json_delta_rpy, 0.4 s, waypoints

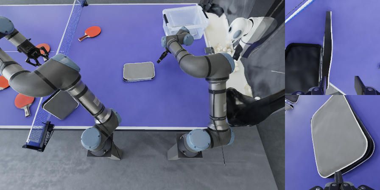R 662 -113 101, -44 62 -65, 71 -20 -68, 1. L 450 641 324, -25 -46 -85, 84 -54 5, 50. Camera -169 -3 1094, 46 2 -89, 1 -100 -1

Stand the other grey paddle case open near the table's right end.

{"right": {"position": {"x": -0.2, "y": 0.0, "z": -0.1}, "rotation": {"roll": 0.0, "pitch": 0.1, "yaw": 0.0}}, "left": {"position": {"x": 59.4, "y": -45.6, "z": -40.7}, "rotation": {"roll": 2.1, "pitch": -6.9, "yaw": -21.5}, "grip": 0.56}}
